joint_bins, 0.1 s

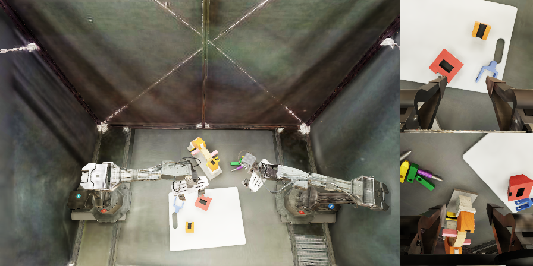R joints -17 -32 42 -1 52 19, 83 -196 185, 15 43 -89, -83 54 12, 56. L joints 5 10 -3 -12 82 -98, -7 52 179, -20 -3 -98, -27 96 2, 56. Camera -210 14 1247, 44 1 -90, 1 -100 0

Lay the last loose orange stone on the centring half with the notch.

123 120 134 128 125 118 255 120 129 129 132 126 125 254
